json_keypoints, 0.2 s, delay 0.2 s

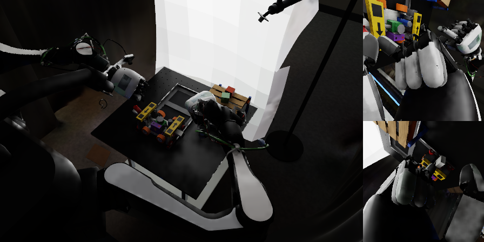R 388 -162 133, -26 23 -94, -66 -75 0, 50, tips 35 108 72, 37 34 78, 23 74 6, 39 72 -7, 54 70 -19. L 393 117 141, 1 0 -100, -5 -100 0, 0, tips 36 -86 69, 35 -60 71, 19 -74 13, 34 -73 -1, 49 -73 -14. Camera -164 -429 899, 55 34 -77, 53 -85 0
{"right": {"points": [419.3, -189.0, 245.9, 410.8, -135.5, 133.3, 364.8, -187.9, 133.5], "thumb": [35.2, 107.9, 71.7], "index": [37.2, 34.2, 77.7], "middle": [23.1, 74.3, 5.8], "ring": [38.7, 72.4, -6.9], "little": [54.2, 70.5, -19.4]}, "left": {"points": [392.3, 117.7, 260.7, 392.4, 107.3, 140.7, 393.4, 127.3, 140.7], "thumb": [36.5, -86.5, 69.4], "index": [34.7, -59.6, 71.4], "middle": [19.3, -73.6, 13.4], "ring": [34.0, -73.2, -0.6], "little": [48.6, -72.9, -14.3]}}

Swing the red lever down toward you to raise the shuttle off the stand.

{"right": {"points": [416.0, -197.4, 245.3, 411.9, -141.4, 132.6, 360.5, -197.5, 132.3], "thumb": [35.2, 107.4, 71.7], "index": [37.2, 34.7, 77.6]}, "left": {"little": [48.5, -72.9, -14.4]}}
